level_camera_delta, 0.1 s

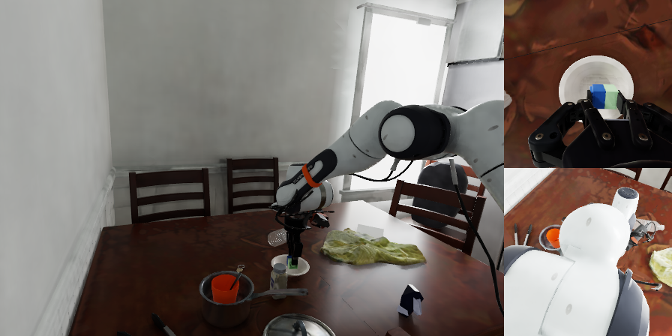R 174 545 944, 3 100 -1, 10 -1 -99, 43. Camera 602, 1 22 97, 100 -5 0

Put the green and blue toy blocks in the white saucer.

R494507508501498503460
